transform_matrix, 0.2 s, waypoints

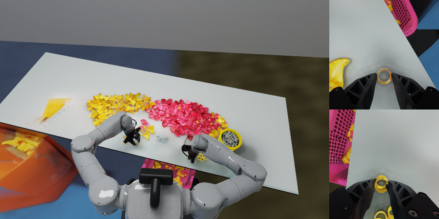R 343 -200 32, 2 17 -98, 100 -9 0, 23. L 418 176 29, -21 -27 -94, -79 61 0, 23. Camera -116 -28 1301, 55 1 -84, 6 -100 2
right matrix: 0.087 0.996 0.015 0.343 0.981 -0.089 0.172 -0.200 0.173 0.000 -0.985 0.032; gripper: 0.023
left matrix: -0.576 -0.790 -0.209 0.418 -0.742 0.613 -0.271 0.176 0.343 -0.001 -0.939 0.029; gripper: 0.023

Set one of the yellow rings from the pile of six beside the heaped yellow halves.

right matrix: 0.086 0.996 0.011 0.342 0.981 -0.087 0.171 -0.200 0.172 -0.004 -0.985 0.025; gripper: 0.016
left matrix: -0.576 -0.790 -0.210 0.418 -0.741 0.613 -0.272 0.176 0.343 -0.001 -0.939 0.028; gripper: 0.013
